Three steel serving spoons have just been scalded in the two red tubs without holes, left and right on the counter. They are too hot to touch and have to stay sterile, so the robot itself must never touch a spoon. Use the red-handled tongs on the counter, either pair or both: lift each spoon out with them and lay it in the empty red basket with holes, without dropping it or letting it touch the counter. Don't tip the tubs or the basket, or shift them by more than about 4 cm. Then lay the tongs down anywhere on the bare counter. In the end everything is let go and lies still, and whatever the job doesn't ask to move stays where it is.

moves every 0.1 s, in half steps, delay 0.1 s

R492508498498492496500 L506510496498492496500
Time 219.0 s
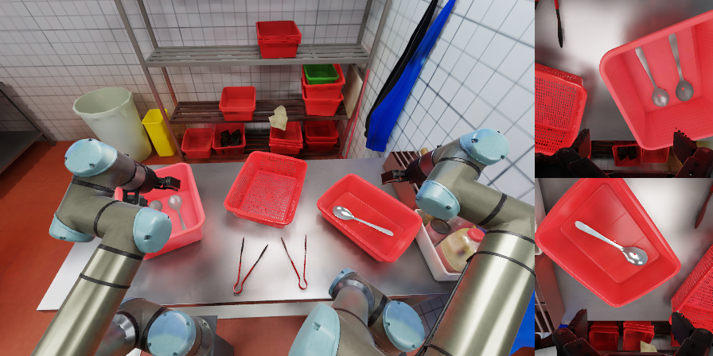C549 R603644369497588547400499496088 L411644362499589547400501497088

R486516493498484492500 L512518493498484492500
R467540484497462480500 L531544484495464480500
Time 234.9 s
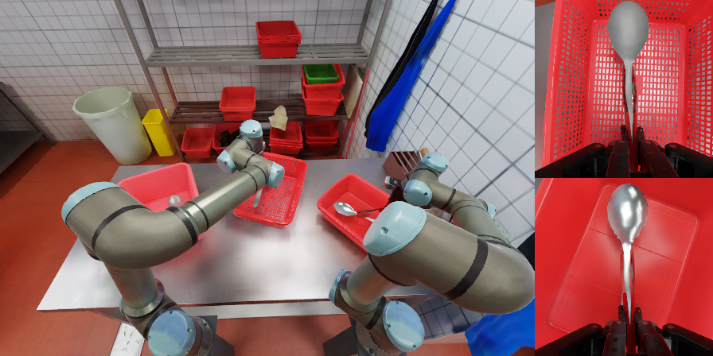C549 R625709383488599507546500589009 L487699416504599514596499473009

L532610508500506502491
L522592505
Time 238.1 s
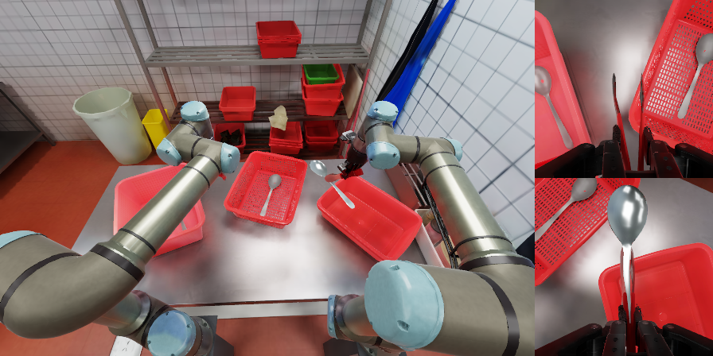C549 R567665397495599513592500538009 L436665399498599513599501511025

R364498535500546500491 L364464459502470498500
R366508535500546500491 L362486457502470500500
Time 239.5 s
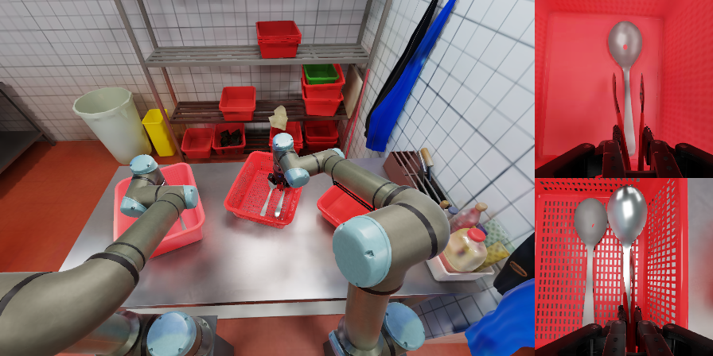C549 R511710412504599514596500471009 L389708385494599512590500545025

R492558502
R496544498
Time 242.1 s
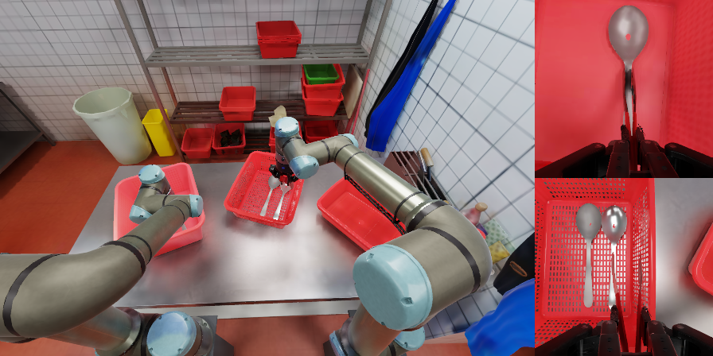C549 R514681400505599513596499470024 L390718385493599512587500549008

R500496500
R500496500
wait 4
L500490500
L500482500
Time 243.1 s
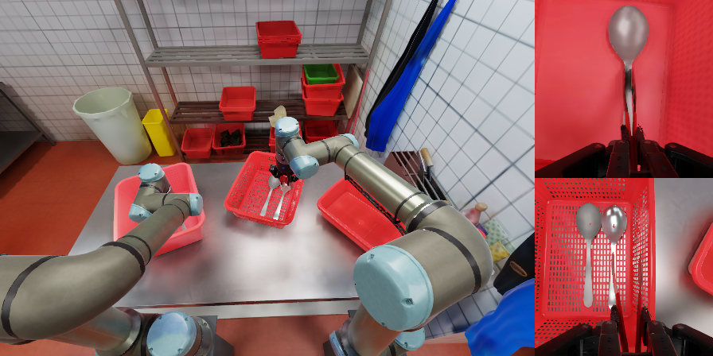C549 R514681400505599514596500470024 L390716385493599511587501548008

L500450502
L500464500
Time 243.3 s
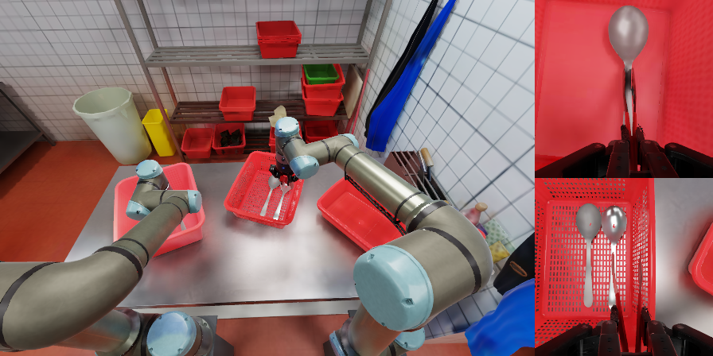C549 R514681400505599514596500470024 L390711385493599511587500548008

L498482500
L498490500
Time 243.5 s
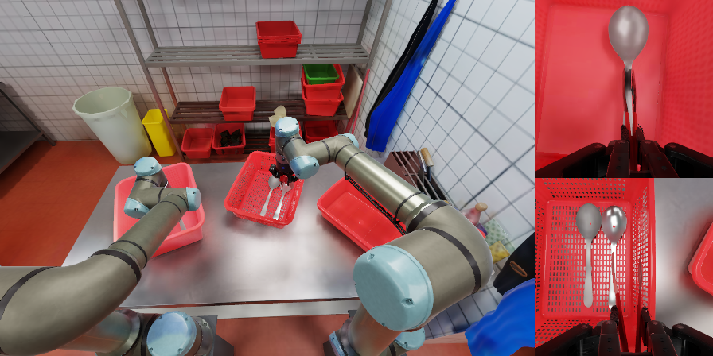C549 R514681400505599514596500470024 L390709385493599512587500549008

hold
hold
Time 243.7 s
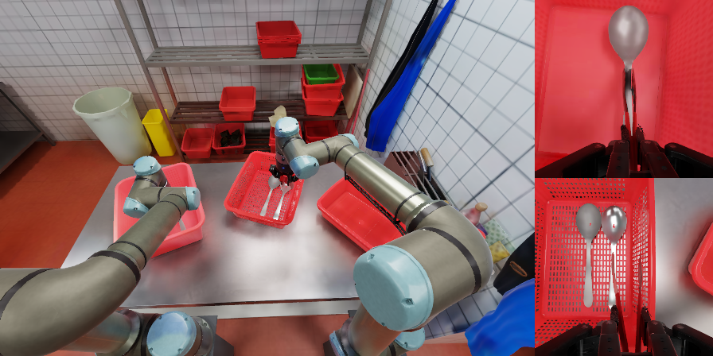C549 R514681400505599514596500470024 L390708385493599512587500548008

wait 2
R507496490500502500476 L502486500
R513494479500502500476 L506474502
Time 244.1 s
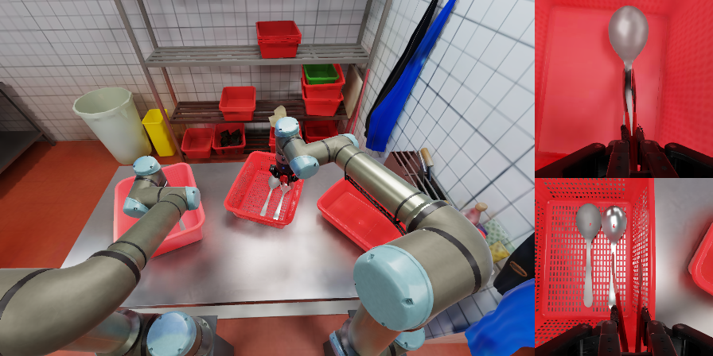C549 R515681400505599514596500470023 L390708385493599512587500548008

R533492446498502500477 L514438507502504500492
R546492422498502500495 L520414509500506500492
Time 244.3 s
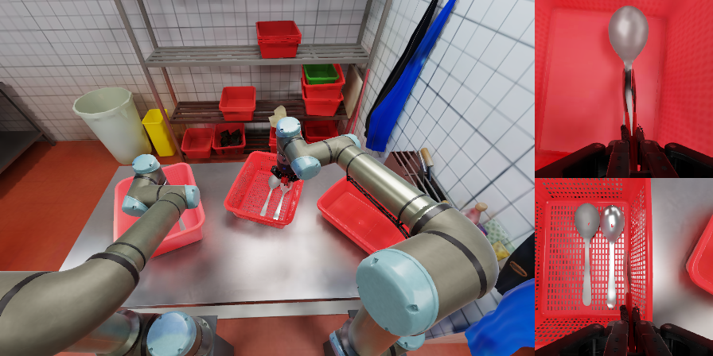C549 R517680396505599514595500470004 L391704385493599512588500548008

R564490393500504502500 L531382516500510500492
R570492381 L541372518500510500492
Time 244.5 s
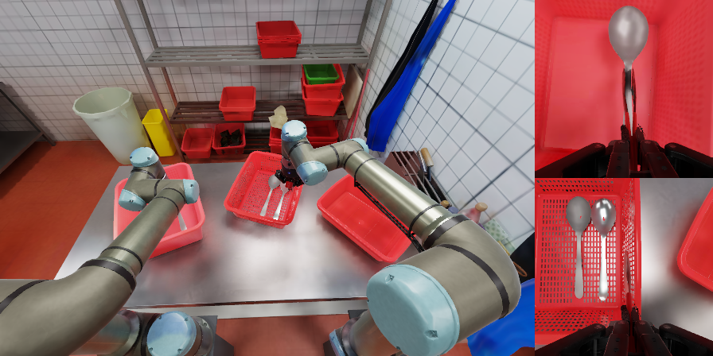C549 R522678387505599513595500469004 L393694386493599512589500546008

R570518379500504500500 L555366525502514500492
R566542387 L563370527500516500492
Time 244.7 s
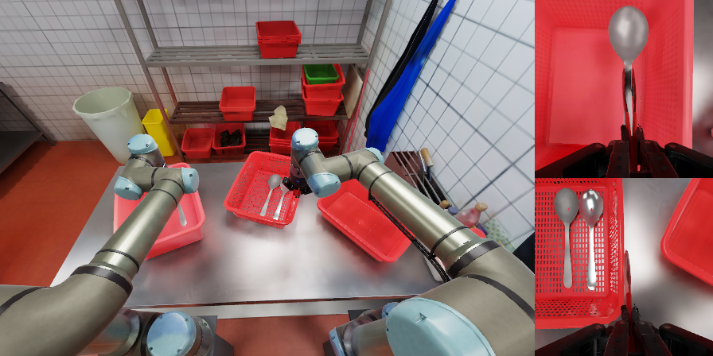C549 R529678376504599514595500468004 L398681388494599513591500542008

R555580405498504500497 L578382536500522500492
R548596420 L588392541500526500492
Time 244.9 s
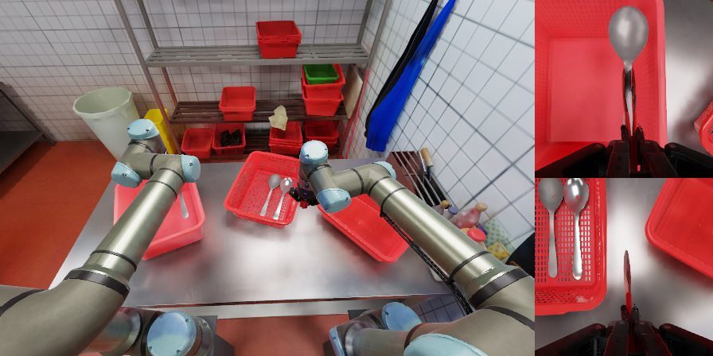C549 R535684366505599513594500467004 L404670391495599513593500537008

R535614436500504500497 L608418550500530500492
R533614444 L617432554500532500492
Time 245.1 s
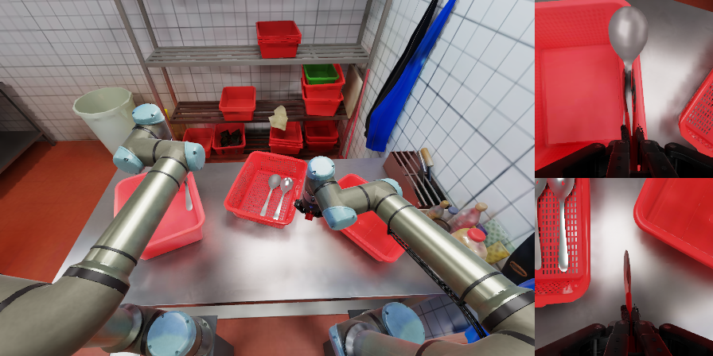C549 R538694360505599513594500466004 L413661395496599514596500528008

R526618453 L629462559500534500492
R524616461 L631480559500536500492
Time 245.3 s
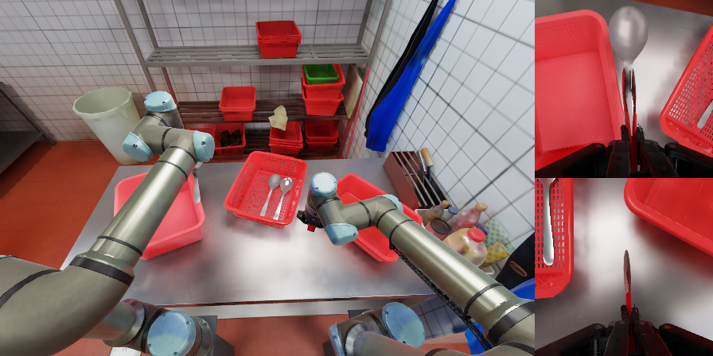C549 R541705356505599513594500465004 L425656401497599514598500517008

R508602464 L631508559498536500492
R498590466 L629522559498536500492
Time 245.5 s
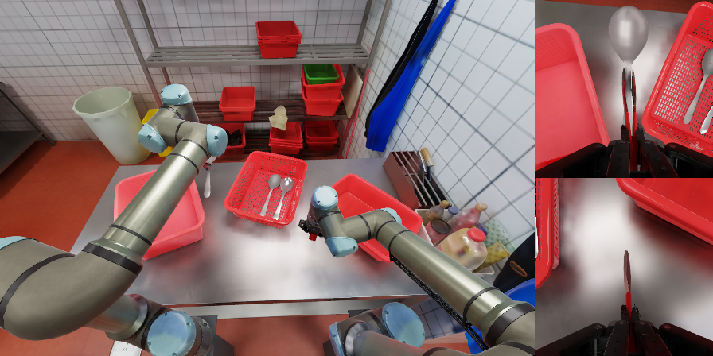C549 R542715353505599514594500465004 L437656406499599514600500506008

R486578461 L621550556500534500492
R484576455 L614566552500532500492
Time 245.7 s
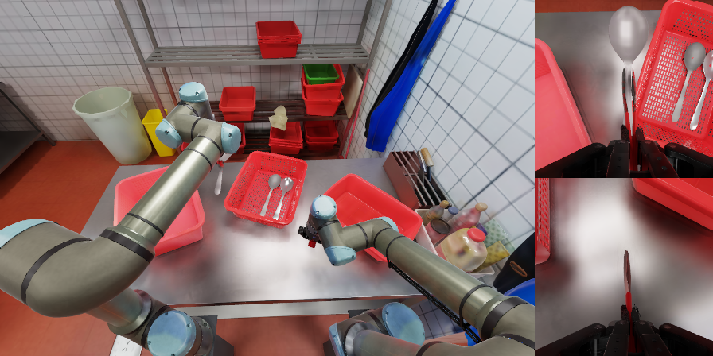C549 R541722350505599514594500465004 L448659412501599514600500495008

R484582453 L596590543500526500492
R486590457 L584604536498522500492
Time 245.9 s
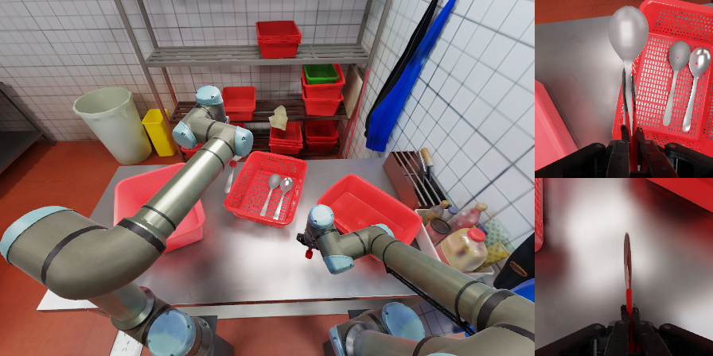C549 R539728346505599514594500465004 L458666416502599514599500486008

R490588469 L569616530500518500492
R493576480 L559622525498516500492
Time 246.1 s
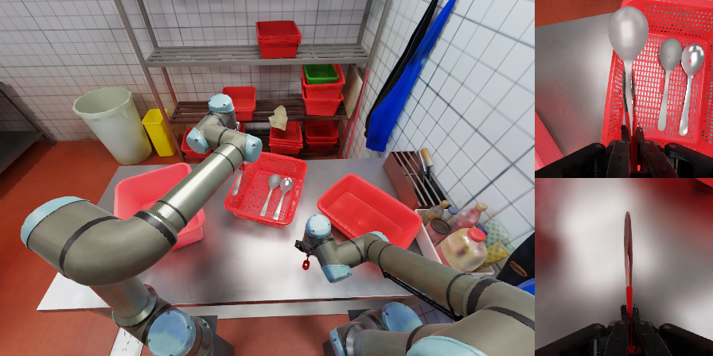C549 R538737343505599514594500465004 L465676419503599514598500480008

R499554490 L545628518498514500492
R500540492 L539628516498512500492
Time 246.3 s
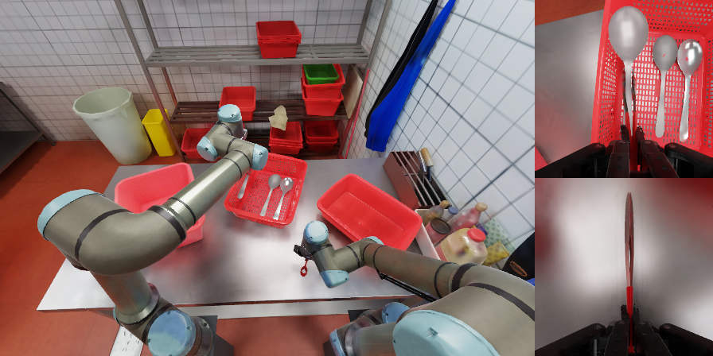C549 R538742342505599514594500465004 L469687421504599514597500475008

R500520496 L532628510500510502492
R500512496 L528628507500506502492
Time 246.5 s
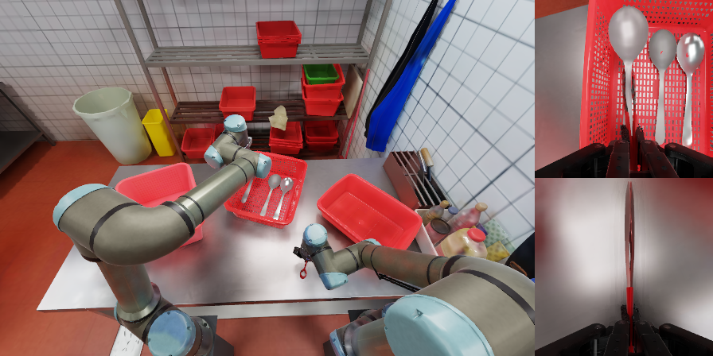C549 R538744342505599514594500465004 L472698423504599514596500472008

R500504496 L518610505
R500504496 L512590505498504500492
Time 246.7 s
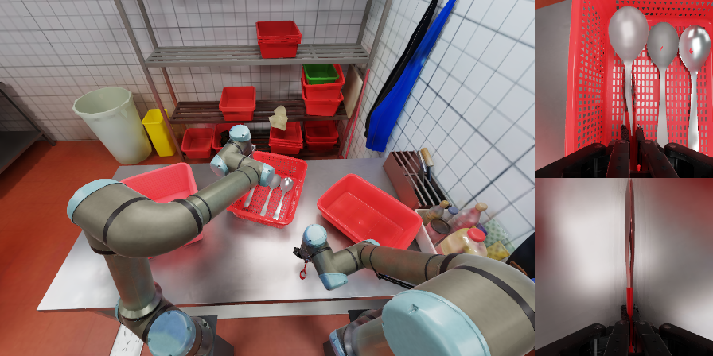C549 R538744342505599514594500465004 L474709423504599514596500471008

R500502496 L504560500
R502502496 L502546496
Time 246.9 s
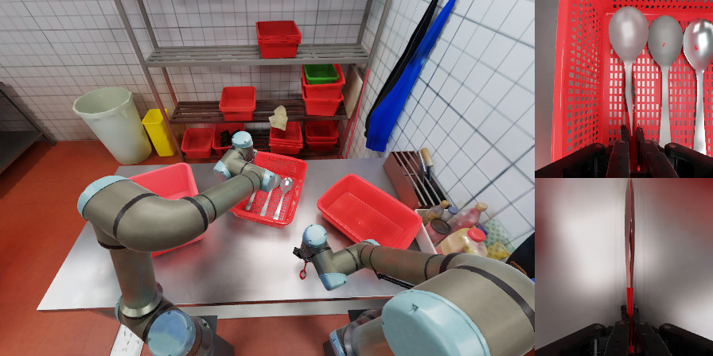C549 R538744342505599513594500465004 L475714424505599513595500469008

R500502498 L498524496500500500516
L498514498500500500516
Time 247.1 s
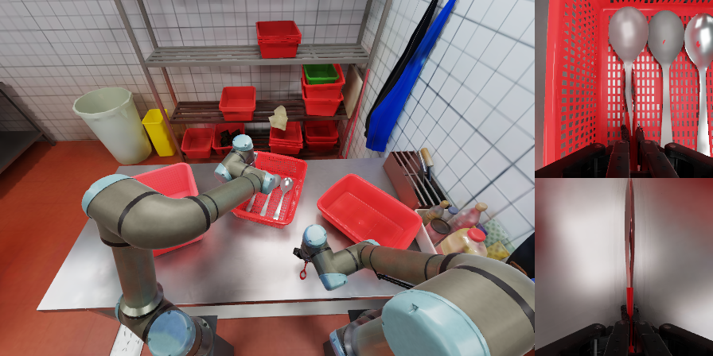C549 R538745341505599513594500465004 L475717424505599514595500469008

L498506498500500500516
L498506498498500502506
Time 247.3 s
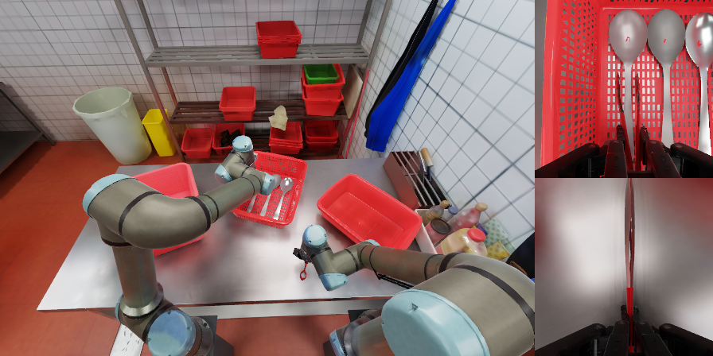C549 R538745341505599513594500465004 L475717424505599514595500469024

L498506496
L498506496
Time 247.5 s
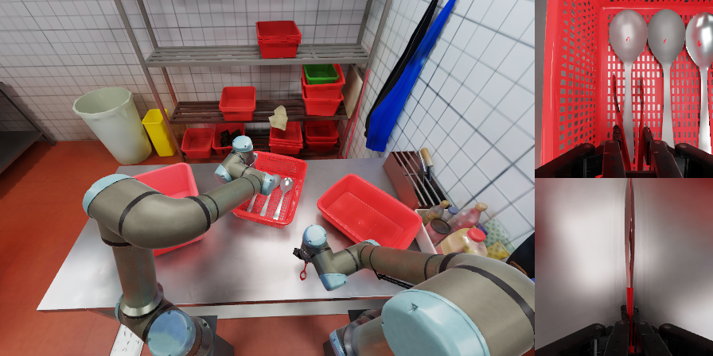C549 R538745341505599513594500465004 L475717424504599513595500469024

hold
hold
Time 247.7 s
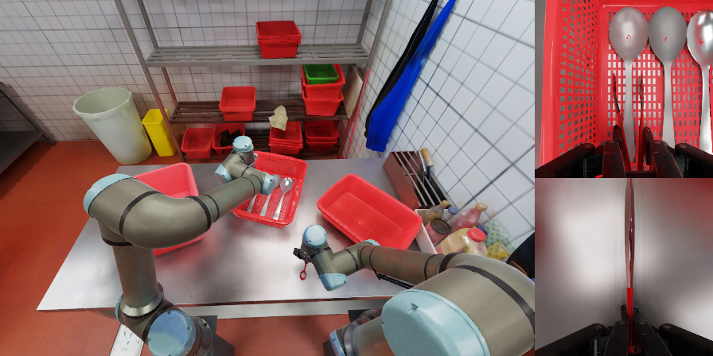C549 R538745341505599513594500465004 L475717424504599513595500469024

hold
R500500500500502500540 L500488500
R500500500500502500540 L500474500
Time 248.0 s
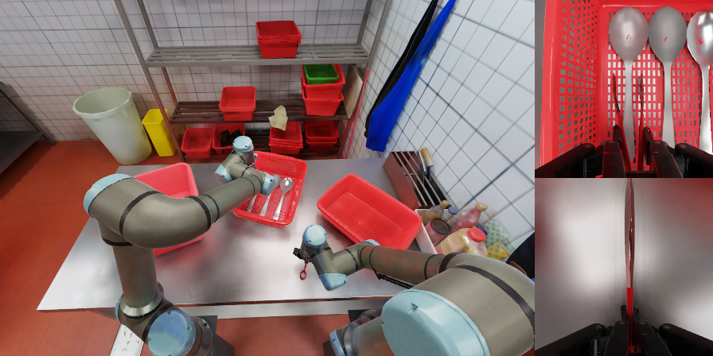C549 R538745341505599513594500465004 L475718423504599513595500469024

R500500500500500500540 L501442480
R502500500500498500540 L500420462
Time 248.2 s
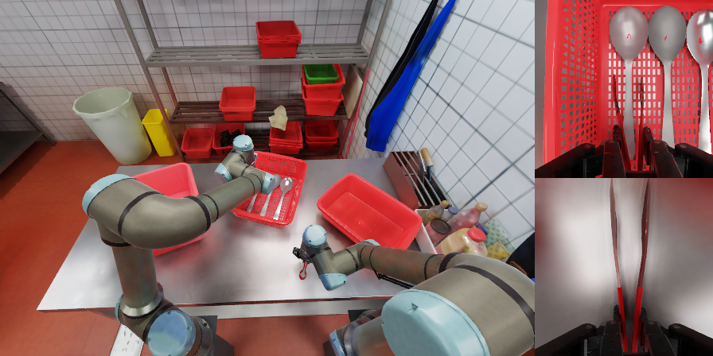C549 R538745341505599513593500464032 L475714423504599512595500469024

R502500500500500500540 L500410420
R500500500500502500540 L497416394
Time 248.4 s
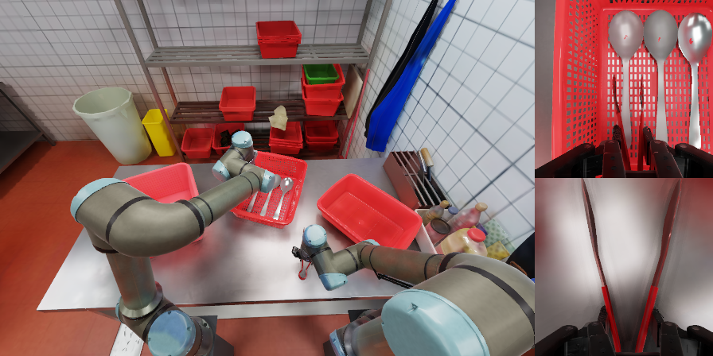C549 R538745341505599513594500465059 L475706417504599513595500469024

R500488498500502500529 L496414376502500500476
R500476498500500500515 L496412378502500500476
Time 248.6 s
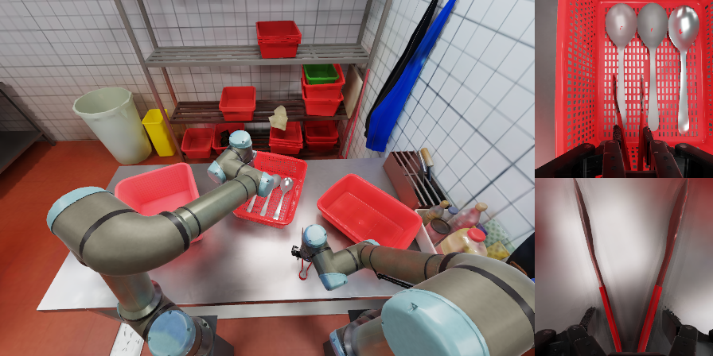C549 R538745341505599513593500464085 L474698405504599513595500469024

R500446502 L496412378500500500476
R500424502 L496412378500500498493
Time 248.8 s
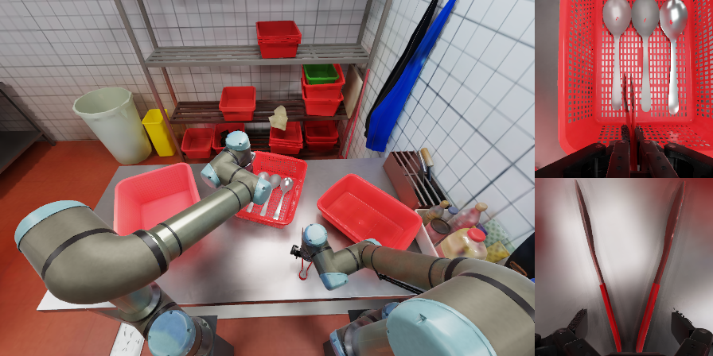C549 R538741341505599513593500464088 L474690394504599513595500469004

R500406502 L496410380
R500406502 L496410380
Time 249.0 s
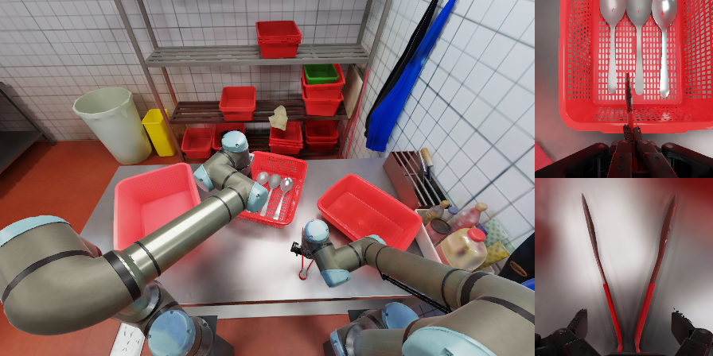C549 R538732341505599513593500464088 L474682383505599513595500469004

R500428502 L496426376
R500450502 L497444368
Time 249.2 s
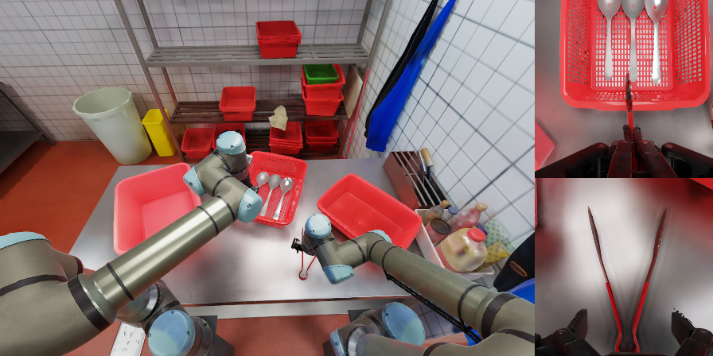C549 R538725341505599513593500464088 L474674372505599513595500469004

R500480500 L496504378
R500490502 L498552392
